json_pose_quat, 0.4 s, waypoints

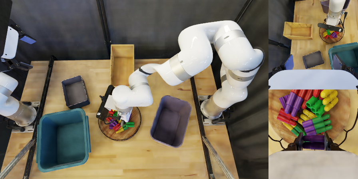R -50 -48 93, 0 -1 -100, 95 -32 0, 43. L 48 248 518, 15 -49 -86, -99 0 -17, 89. Camera -320 -88 991, 43 0 -90, -4 -100 -1
{"right": {"position": [-0.050, -0.048, 0.093], "rotation": [0.005, 0.813, 0.582, -0.006], "gripper": 0.043}, "left": {"position": [0.048, 0.248, 0.518], "rotation": [0.120, 0.667, -0.696, 0.236], "gripper": 0.089}}

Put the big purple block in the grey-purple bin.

{"right": {"position": [-0.057, -0.075, 0.163], "rotation": [-0.001, 0.821, 0.571, 0.001], "gripper": 0.000}}
